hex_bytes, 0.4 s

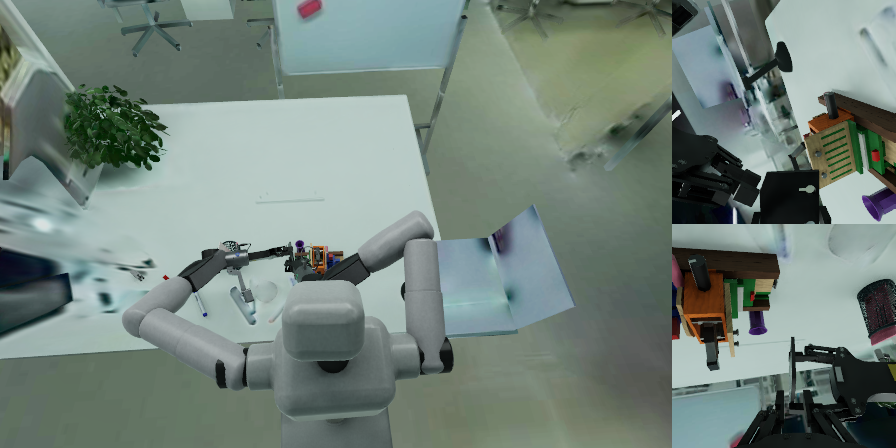R -143 1144 549, -31 65 69, -95 -18 -26, 18. L -170 1171 592, 95 18 26, -25 93 27, 60. Camera 1345, 0 86 52, 100 0 0

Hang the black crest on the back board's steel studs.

8058068A380480C81EC35800800800800800800BD0
